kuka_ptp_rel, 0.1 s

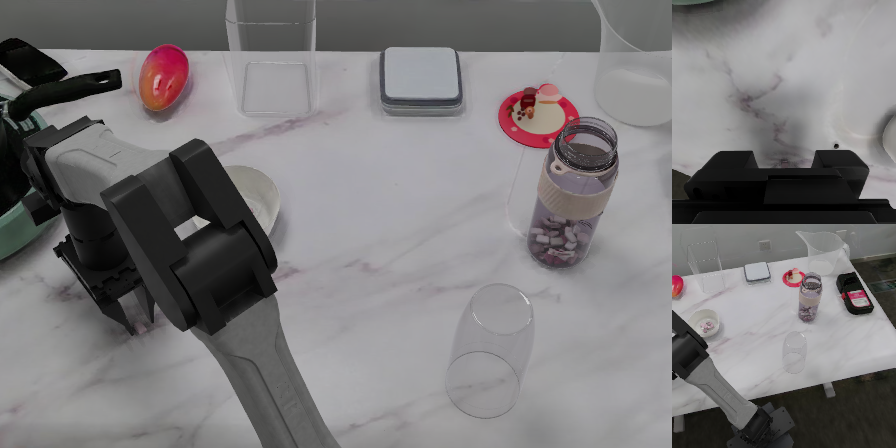R joints 22 125 95 -61 0 2, 338 140 18, -1 -1 -100, 34 -94 0, 25. Camera -285 103 941, 59 -19 -79, -31 -95 0

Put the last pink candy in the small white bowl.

PTP_REL {A1 -0.02, A2 0.08, A3 0.01, A4 0.07, A5 0.00, A6 -0.02}
